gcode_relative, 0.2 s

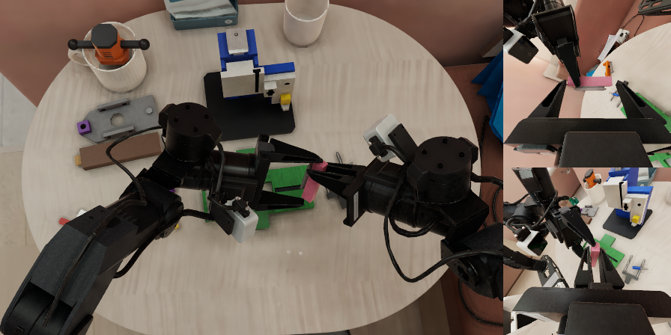R 339 -82 196, 45 76 -47, 59 -65 -47, 11. L 334 -57 174, -13 -98 -16, -47 21 -86, 87. Camera 159 26 910, 26 -1 -97, -6 -100 0

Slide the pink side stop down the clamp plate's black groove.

T1 G91 G1 X0.0 Y0.0 Z0.0 A0.0 B0.0 C0.0 S0.0
T2 G91 G1 X2.6 Y22.8 Z2.7 A0.5 B0.9 C1.1 S87.6
